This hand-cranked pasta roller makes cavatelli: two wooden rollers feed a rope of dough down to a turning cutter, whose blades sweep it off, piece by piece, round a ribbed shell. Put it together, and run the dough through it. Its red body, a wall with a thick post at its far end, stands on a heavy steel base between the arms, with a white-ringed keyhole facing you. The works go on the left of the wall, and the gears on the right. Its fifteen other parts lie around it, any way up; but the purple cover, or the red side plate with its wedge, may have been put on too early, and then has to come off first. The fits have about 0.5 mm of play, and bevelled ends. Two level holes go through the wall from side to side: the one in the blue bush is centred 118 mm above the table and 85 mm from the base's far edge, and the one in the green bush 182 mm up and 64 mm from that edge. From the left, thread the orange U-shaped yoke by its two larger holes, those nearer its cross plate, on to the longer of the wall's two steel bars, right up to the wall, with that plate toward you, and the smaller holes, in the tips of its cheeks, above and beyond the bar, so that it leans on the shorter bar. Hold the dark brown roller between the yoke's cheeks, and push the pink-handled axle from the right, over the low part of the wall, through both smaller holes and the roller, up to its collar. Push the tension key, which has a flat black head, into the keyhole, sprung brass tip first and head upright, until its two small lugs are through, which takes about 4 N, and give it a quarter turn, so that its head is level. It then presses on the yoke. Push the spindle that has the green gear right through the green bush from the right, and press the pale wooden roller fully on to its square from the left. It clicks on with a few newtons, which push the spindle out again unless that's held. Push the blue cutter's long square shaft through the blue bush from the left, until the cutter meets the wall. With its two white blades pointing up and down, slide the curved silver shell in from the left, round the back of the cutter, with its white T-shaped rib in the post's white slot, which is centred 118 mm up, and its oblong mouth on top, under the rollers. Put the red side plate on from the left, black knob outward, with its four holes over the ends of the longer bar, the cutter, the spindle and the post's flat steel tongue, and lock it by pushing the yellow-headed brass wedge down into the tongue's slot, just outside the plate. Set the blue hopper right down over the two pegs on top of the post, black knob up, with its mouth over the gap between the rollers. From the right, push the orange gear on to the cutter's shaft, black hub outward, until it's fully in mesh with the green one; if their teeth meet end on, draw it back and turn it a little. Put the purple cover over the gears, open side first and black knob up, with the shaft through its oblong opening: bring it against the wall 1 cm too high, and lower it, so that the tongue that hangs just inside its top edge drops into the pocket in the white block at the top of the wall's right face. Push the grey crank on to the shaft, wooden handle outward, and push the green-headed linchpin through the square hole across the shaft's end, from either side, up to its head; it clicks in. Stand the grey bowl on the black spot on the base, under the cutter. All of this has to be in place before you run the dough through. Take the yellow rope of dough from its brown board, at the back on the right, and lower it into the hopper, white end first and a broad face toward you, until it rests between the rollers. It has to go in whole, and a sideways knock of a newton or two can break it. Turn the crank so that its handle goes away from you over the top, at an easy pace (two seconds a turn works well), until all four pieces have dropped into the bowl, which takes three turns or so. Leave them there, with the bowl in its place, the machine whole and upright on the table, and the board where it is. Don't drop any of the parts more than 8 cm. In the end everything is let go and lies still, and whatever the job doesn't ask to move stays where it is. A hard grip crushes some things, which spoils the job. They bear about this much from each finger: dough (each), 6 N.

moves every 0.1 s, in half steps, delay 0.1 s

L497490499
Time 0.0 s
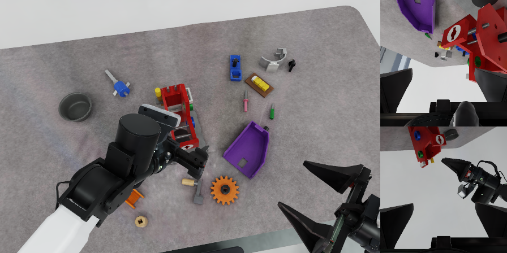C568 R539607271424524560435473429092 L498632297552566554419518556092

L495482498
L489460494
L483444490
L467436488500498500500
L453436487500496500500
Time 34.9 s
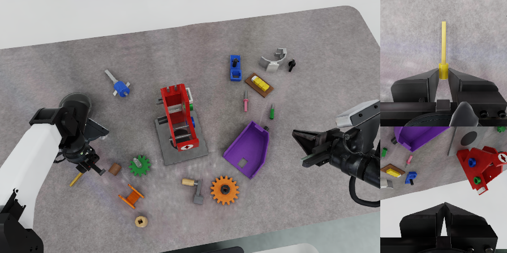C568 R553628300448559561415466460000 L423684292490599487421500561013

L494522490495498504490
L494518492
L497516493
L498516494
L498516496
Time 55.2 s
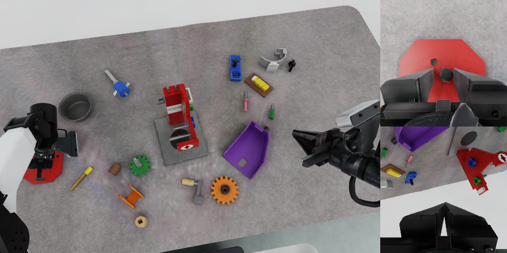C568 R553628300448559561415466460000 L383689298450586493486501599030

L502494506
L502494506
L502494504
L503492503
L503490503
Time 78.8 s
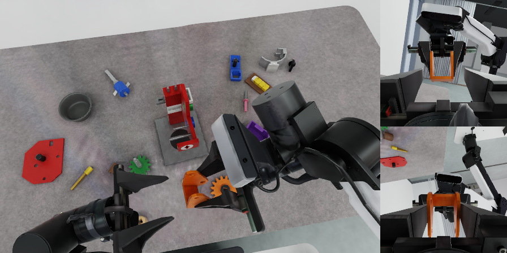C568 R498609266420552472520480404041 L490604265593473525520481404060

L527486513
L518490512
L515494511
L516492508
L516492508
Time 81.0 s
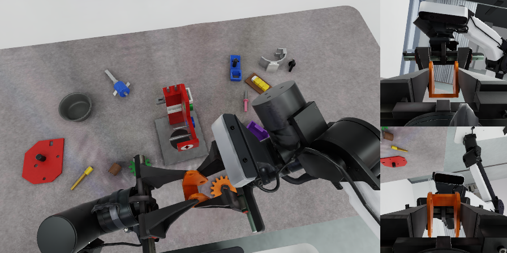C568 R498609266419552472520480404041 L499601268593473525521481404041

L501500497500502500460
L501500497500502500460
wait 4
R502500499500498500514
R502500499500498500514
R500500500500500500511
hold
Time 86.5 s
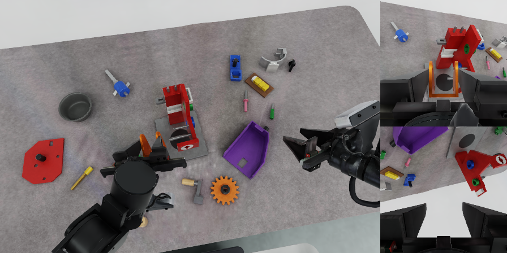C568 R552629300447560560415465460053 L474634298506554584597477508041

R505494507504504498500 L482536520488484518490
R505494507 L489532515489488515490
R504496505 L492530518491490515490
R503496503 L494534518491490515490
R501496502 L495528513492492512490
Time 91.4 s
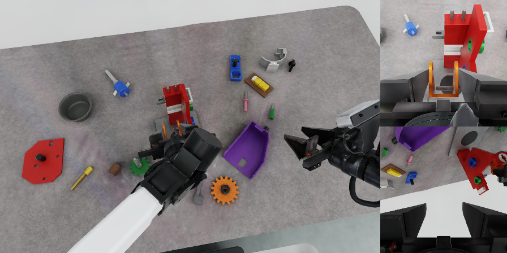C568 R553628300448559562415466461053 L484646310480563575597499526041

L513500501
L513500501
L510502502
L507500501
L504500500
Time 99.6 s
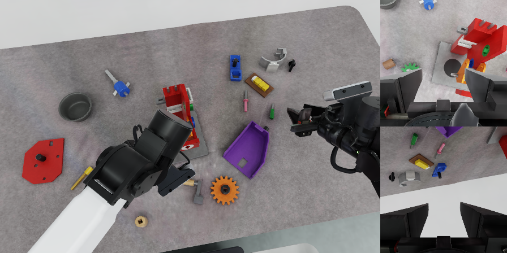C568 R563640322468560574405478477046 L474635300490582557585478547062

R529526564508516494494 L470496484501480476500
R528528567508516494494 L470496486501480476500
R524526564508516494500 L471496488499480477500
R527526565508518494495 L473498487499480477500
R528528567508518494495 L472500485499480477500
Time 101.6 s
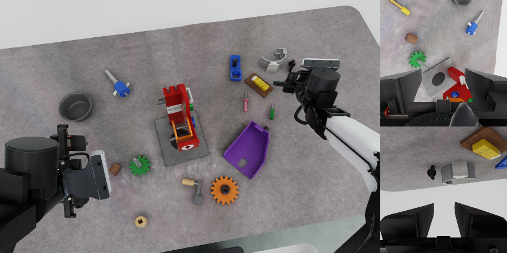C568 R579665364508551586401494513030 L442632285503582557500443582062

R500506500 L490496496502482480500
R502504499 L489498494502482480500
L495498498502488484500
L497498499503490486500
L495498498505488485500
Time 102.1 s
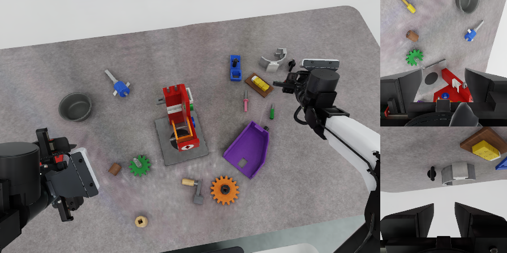C568 R579666364508551586401493513030 L439632283504581558483443581062

L493498499504486483500
L491496499503486481500
L496496500503490486500
L503498501502496490500
L505498502502500495500
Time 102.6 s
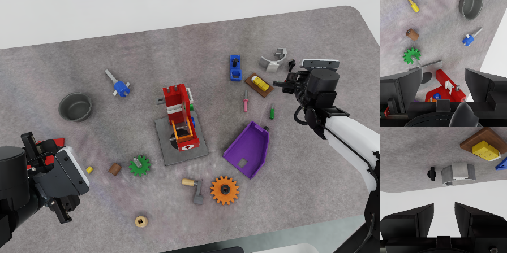C568 R579666364508551586401493513030 L436632282505580559470445578062

L505498502
L505498502
L505498502
L503498503
hold
hold
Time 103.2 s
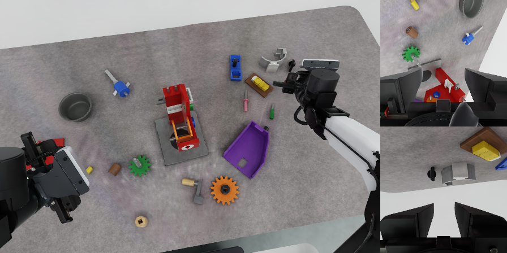C568 R579666364508551586401493513030 L437632282506580560469444577062

hold
L490500496502486488500
L477500492502474478500
L471498493502470473500
L473498492504470472500
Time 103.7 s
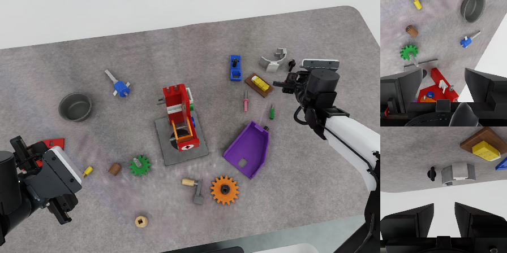C568 R579666364508551586401493513030 L434632281507579561457447573062

L475498491504468472500
L475498493503468471500
L474498494503468471500
L474498494503468471500
L474498494504470472500
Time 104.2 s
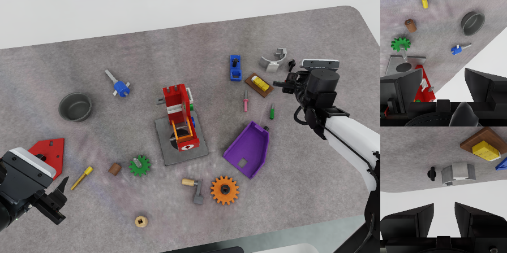C568 R579666364508551586401493513030 L427632279508575565426460555062

L474498494504470472500
L474496494506470472500
L474496494506468472500
L474498495506468472500
L472498496506470472500
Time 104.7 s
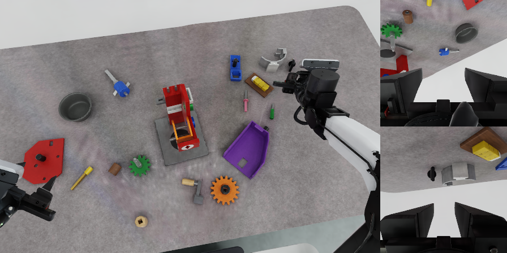C568 R579666364508551586401493513030 L421631278507572569409476534062

L472498496505470470500
L472496494506470472500
L472498494506470472500
L472496494506470472500
L472498494507470471500
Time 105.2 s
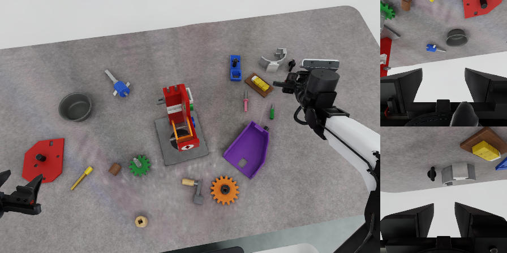C568 R579666364508551586401493513030 L414631276505568573400498509062

L470498495507470471500
L470498495508472473500
L474498495507476475500
L481496495506482482500
L483496496505486485500
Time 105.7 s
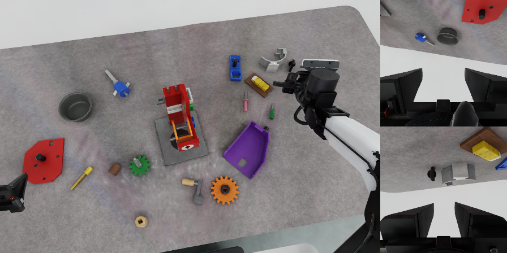C568 R579666364508551586401493513030 L408631275503563578403522486062

L484496498504486488500
L486498497504486488500
L486498497504488490500
L486498497503490492500
L488498496503490492500
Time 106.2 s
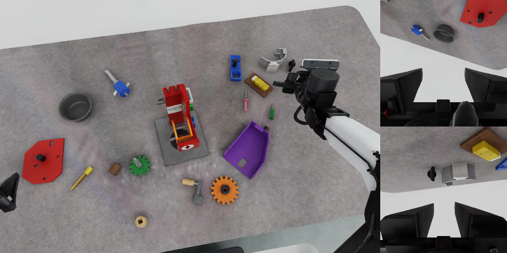C568 R579666364508551586401493513030 L404631274501561579408532477062

L493498499503494497500
L496498500
L496496502
hold
hold
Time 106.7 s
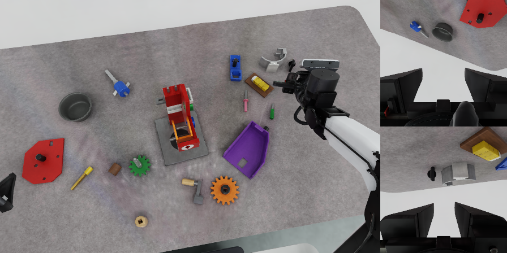C568 R579666364508551586401493513030 L404631274501560580410535475062

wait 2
R505510511501504497500
R507518521501508497500
R515534535502514495500
R515542548504516494500
R514536540503514497500
R515538537503514497500
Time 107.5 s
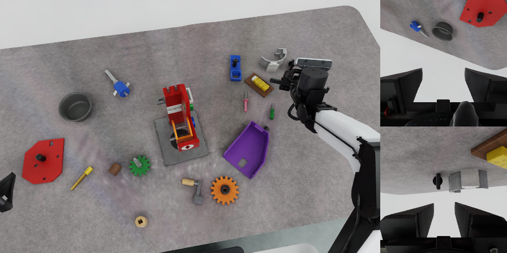C568 R582675371518551584403497522030 L404631274500560580409534475062

R516538543505516496500
R513540538503514497500
R511532532501508497500
R510522535504506498500
R510520530
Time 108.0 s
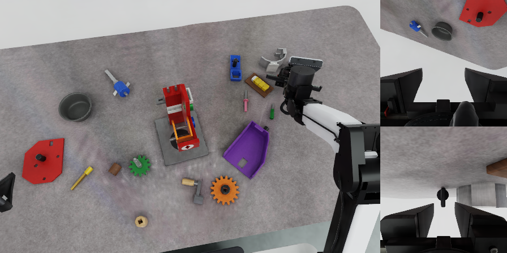C568 R585683379526548584405499530030 L403631274500560580409534475062

R507514517
R506508515
R505508517
R506512515
R505514511
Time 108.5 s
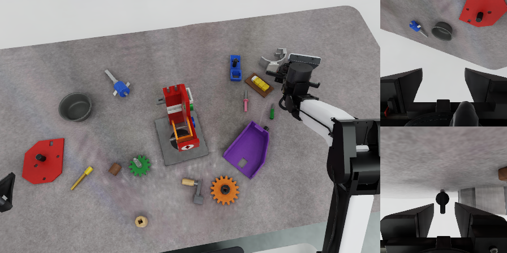C568 R587686384528547584405499532030 L403631274500560580409534475062

R503512512
R503512512
R502512510
R500510506
R500510506
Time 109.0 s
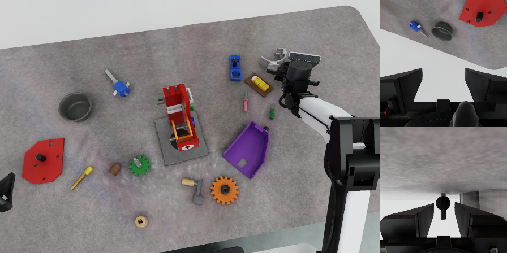C568 R588687387528547584405499532030 L403631274500560580409534475062

R500508504
R498508501
R497506499
R497506499
R498506501
R498506501
R497506499
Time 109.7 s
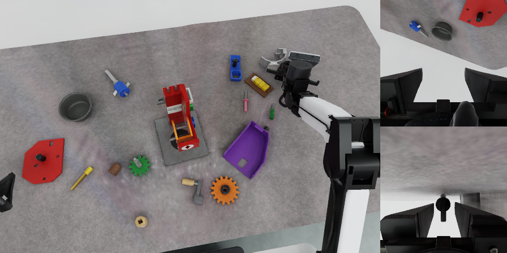C568 R588688387528547584405499532030 L403631274500560580409534475062

hold
hold
hold
R500502500497500499469
R500502500499500498469
R500500500500502500484
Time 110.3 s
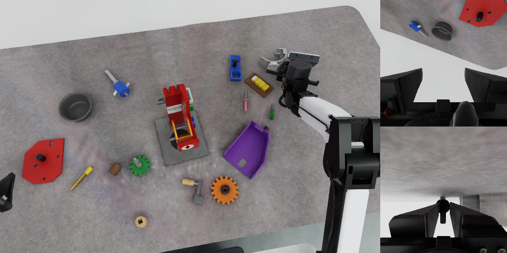C568 R588688387527548583405499532012 L403631274500560580409534475062

R501498502500502500493
R503498501500502500493
R502498499500502500493
hold
hold
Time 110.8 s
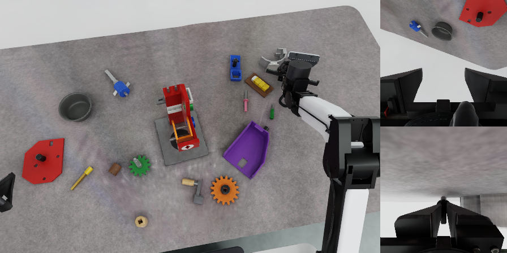C568 R588688387528548583405500532008 L403631274500560580409534475062

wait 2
R500492500
R500484500
R497464497
R493442494
R482418484502498499493
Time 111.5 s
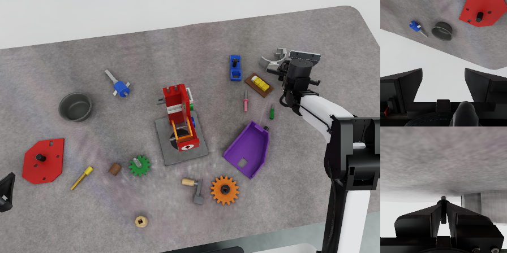C568 R588686387529549582405500533008 L403631274500560580409534475062

R473410470499496498493
R462406455498494496493
R456404447498494496493
R453406444498494496493
R451408445500494496493
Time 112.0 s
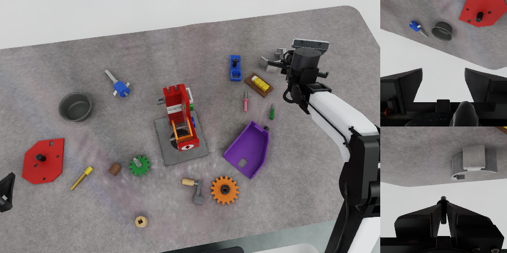C568 R581664378527549583404502529008 L403631274500560580409534475062

R450410443501494497493
R449410441504494498493
R449412439504494500493
R448412437505494502493
R447414435505494502493
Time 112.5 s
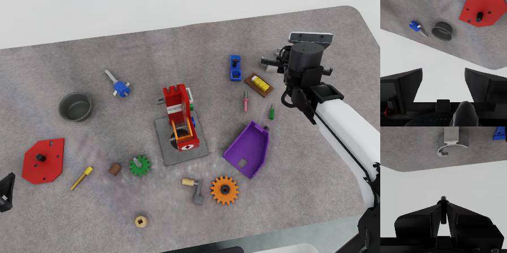C568 R568642364523547586403503524008 L403631274500560580409534475062

R447416435507494501493
R448418433508494503493
R450418432508492503493
R453416429509492505493
R453416429509492505493
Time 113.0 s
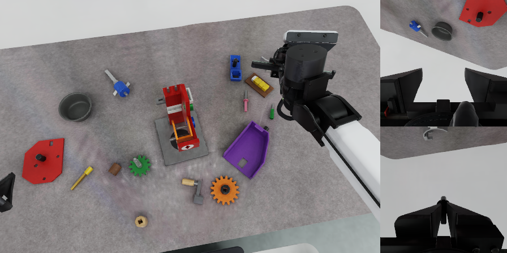C568 R554622348516542589402500518008 L403631274500560580409534475062

R455414428509492507493
R456414425508492508493
R459416422508492510493
R463418420508492510493
R466420419506492510493
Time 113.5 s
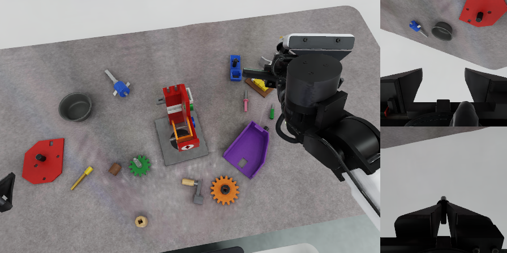C568 R541600329505535593401492509008 L403631274500560580409534475062

R470420417506490510493
R475420413505490511493
R478420412505490511493
R484422409503490512493
R488424410503490512493
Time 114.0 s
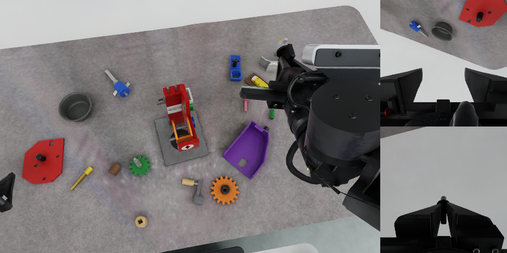C568 R534582311494531595401484499008 L403631274500560580409534475062

R496432413500490511493
R502438415500490511493
R506458437499494507493
R507476458499496503493
R507492480
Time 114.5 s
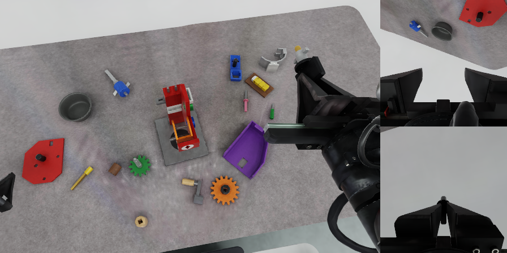C568 R531566293484528594404475491008 L403631274500560580409534475062

R505498491
R507498495
R505498496
R505498496
R505498496
R505498496
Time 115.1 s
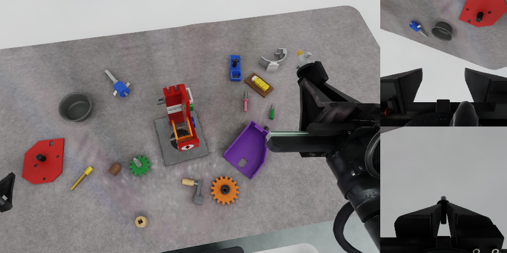C568 R532565292483529594404475491008 L403631274500560580409534475062

hold
hold
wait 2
R500514500
R497528499499500498493
R490546498499498498493
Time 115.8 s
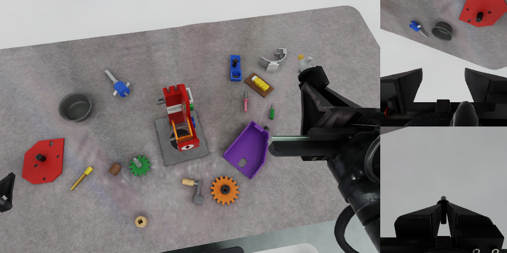C568 R532568291484530594403476491008 L403631274500560580409534475062

R488560496499498498493
R488552496
R483548496503496503493
R479554496505496502493
R475560497504496500493
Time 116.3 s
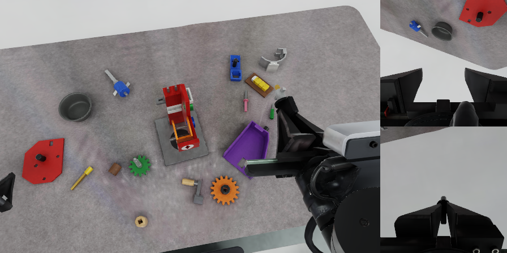C568 R530583290483532593403479489008 L403631274500560580409534475062

R471558497504494500493
R468558496505494502493
R467556494506494504493
R467554494508494503493
R465552493508494503493
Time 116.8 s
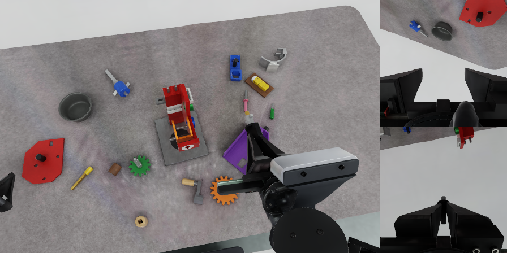C568 R523601288479530593403481484008 L403631274500560580409534475062

R465552493507494501493
R464554491507494501493
R463554489508492503493
R463552489508492503493
R463552489507494501493
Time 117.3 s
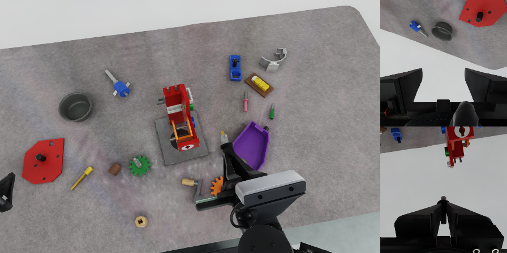C568 R514619285473526592404483477008 L403631274500560580409534475062

R465554489509496501493
R465556489509496501493
R466554492510496498493
R467554494509498496493
R470556495508498494493
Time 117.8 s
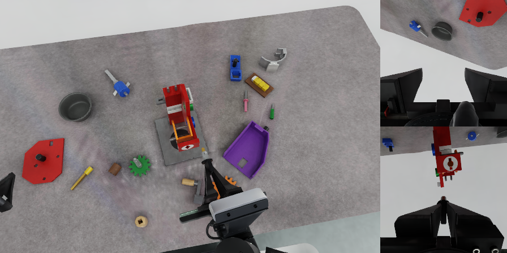C568 R507633282470523593405487473008 L403631274500560580409534475062

R474552500508500492493
R478542505508502492493
R483532507506502493493
R487526505505502496493
R491516504
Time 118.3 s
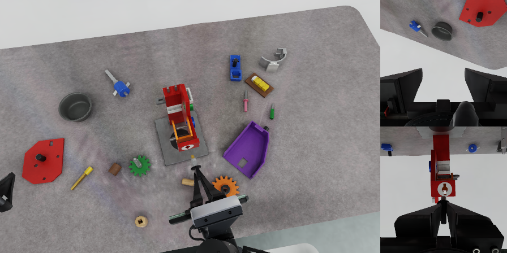C568 R502646283472521594404496473008 L403631274500560580409534475062

R492510508503500497493
R492508512
R493508514501500497493
R490508513501500497493
R489508511
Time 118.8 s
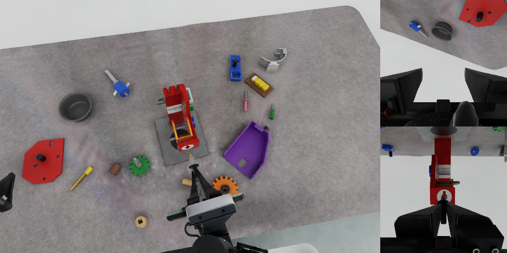C568 R501650285474520595403500474008 L403631274500560580409534475062

R490502513
R491498515
R491496510
R493498503
R494498500
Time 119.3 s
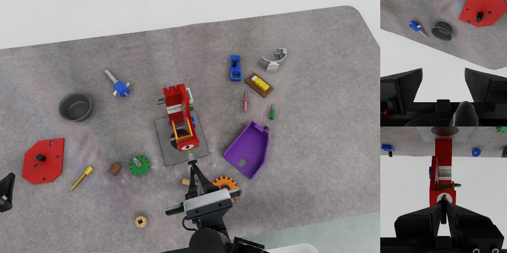C568 R500650287475520595403500474008 L403631274500560580409534475062

R494498500
R494498500
R494498502
R496498502
hold
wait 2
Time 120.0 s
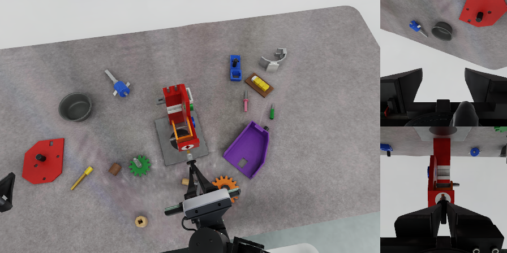C568 R499650287474520594404500473008 L403631274500560580409534475062

R498500505
R496500512
R495500515
R495498515502500499493
R495498513
R496500512
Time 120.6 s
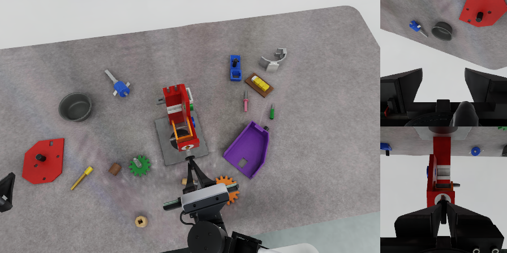C568 R499650290474520595404500474008 L403631274500560580409534475062

R496500512
R498500510
R495498509
R495498504
hold
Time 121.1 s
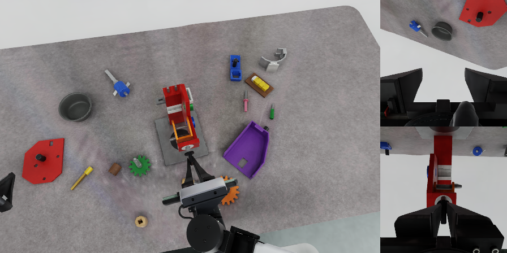C568 R498650292475520595403501474008 L403631274500560580409534475062

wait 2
R499498503
R498498505
R496498506
R497498508
R498498505
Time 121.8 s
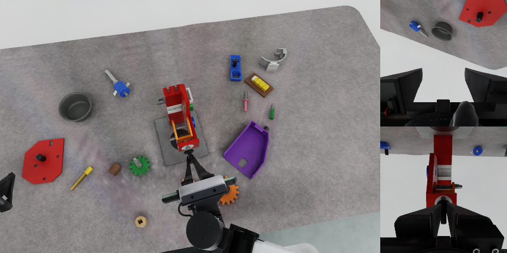C568 R498650294475520595403501474008 L403631274500560580409534475062

hold
hold
hold
R499498503
R500498504
R499498507
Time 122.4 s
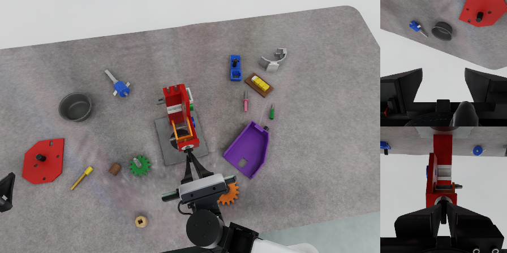C568 R498650294474520595404501474008 L403631274500560580409534475062

R497498508
R498498510
R498498512
R498498510
R499498509
